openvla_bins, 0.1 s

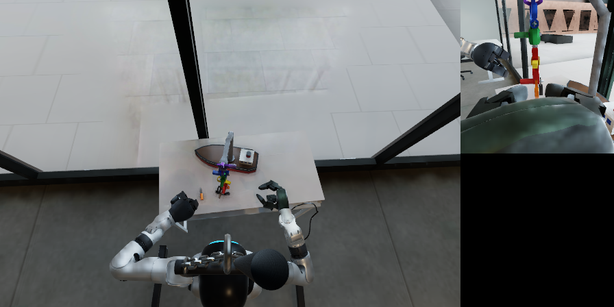R 117 153 919, -94 -30 14, 33 -84 42, 21, tips -29 71 131, -24 94 129, -57 44 58. L -193 199 980, -12 -20 97, 98 -16 9, 21, tips 23 63 121, 22 87 124, 50 34 46. Camera 1100, 1 -42 -91

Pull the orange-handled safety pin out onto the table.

128 128 128 128 128 128 72 128 128 128 128 128 128 128 128 128 128 128 128 128 128 128 75 128 128 128 128 128 128 128 128 128
